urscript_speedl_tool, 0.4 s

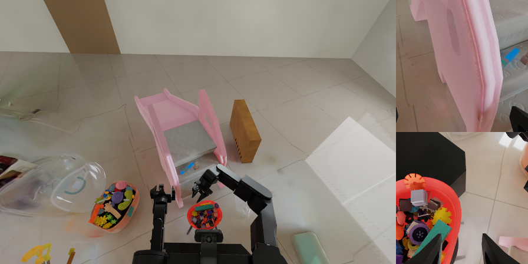R 2 1029 410, -51 72 -47, -67 1 74, 37. L -194 1083 502, -2 36 93, 100 3 1, 99. Camera 1550, 1 75 67, 100 -1 0

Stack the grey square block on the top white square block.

speedl(in_tool([0.077, -0.120, 0.117, 0.10, 0.03, -0.15]), a=5) # right
rq_move(162) # right
speedl(in_tool([0.000, 0.000, 0.000, 0.00, 0.00, 0.00]), a=5) # left
rq_move(2) # left
